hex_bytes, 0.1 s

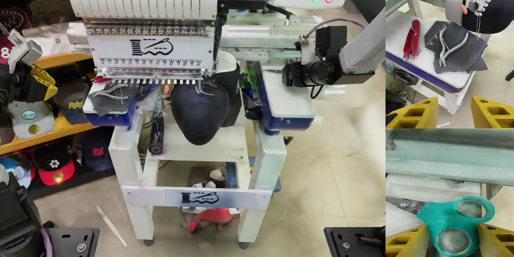R 299 498 695, -10 60 79, 99 -1 13, 44. L -340 424 550, 74 55 38, 47 -2 -88, 30. Camera 510, 0 72 69, 100 0 0

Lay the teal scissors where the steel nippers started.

8237F879080080A7FFFFF800800800800800800AC2
